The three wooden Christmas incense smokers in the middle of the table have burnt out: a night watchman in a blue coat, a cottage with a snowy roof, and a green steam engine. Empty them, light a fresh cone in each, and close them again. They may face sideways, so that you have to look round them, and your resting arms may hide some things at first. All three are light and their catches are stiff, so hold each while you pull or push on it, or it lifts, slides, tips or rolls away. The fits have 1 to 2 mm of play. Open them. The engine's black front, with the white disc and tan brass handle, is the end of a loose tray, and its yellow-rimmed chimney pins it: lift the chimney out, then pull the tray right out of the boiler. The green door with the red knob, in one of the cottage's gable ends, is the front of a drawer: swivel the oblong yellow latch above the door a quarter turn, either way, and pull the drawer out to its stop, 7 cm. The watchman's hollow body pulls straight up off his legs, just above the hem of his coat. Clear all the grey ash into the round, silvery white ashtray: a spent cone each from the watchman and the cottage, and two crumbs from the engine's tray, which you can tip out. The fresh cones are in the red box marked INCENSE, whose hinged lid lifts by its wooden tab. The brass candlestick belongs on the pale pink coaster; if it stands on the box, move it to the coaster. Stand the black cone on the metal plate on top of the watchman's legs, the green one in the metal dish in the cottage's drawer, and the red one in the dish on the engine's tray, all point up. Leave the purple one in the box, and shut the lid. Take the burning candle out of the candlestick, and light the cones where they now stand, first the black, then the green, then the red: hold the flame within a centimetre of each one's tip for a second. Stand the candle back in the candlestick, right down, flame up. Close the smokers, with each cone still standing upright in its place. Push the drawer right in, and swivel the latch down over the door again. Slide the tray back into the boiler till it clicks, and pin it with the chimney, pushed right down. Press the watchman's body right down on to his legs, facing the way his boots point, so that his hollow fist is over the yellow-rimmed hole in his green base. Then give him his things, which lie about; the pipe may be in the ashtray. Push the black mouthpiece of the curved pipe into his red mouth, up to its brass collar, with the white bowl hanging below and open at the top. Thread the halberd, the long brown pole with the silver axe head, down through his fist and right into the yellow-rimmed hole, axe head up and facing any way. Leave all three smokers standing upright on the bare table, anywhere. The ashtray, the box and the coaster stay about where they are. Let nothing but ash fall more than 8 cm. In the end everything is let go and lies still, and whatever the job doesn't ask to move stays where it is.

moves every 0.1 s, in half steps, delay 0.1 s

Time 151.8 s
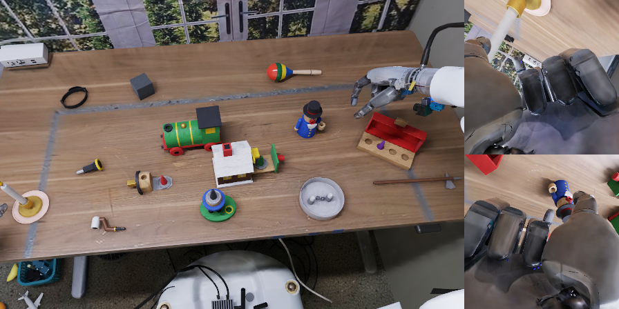C560 R582677387466592481489477403037e621628273 L359694333550558565417509555037e396641204

R629518531495520509500
R623534530493520509500
R615548529493518509500
R595552524493516509500
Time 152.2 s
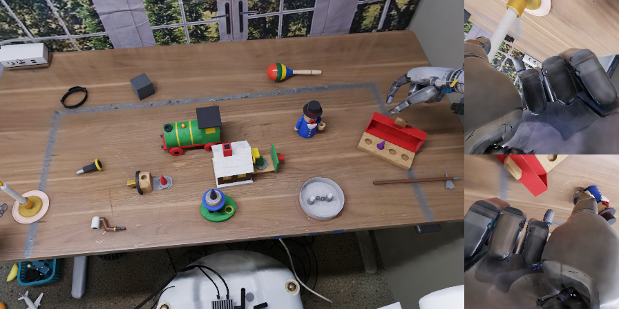C560 R607682393458589482478471407037e619627280 L359694333550558565417509555037e396641204

R584550520493514507500
R558532519495510505500
R538518516497508506500
R517504511
